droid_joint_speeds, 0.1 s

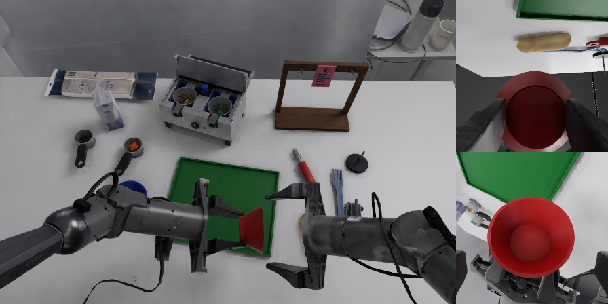R joints 29 74 -35 65 46 48, 238 -99 160, 28 72 -63, -91 0 -41, 105. L joints -29 98 -51 -88 48 -51, 254 -31 127, 5 -86 -50, 100 1 9, 45. Camera 39 -18 722, 54 0 -84, 0 -100 0

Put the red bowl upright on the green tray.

[0.20, 0.34, 0.02, 0.40, -0.21, -0.41, 0.00, 0.00, 0.00, 0.00, 0.00, 0.00, 0.00, 0.69]
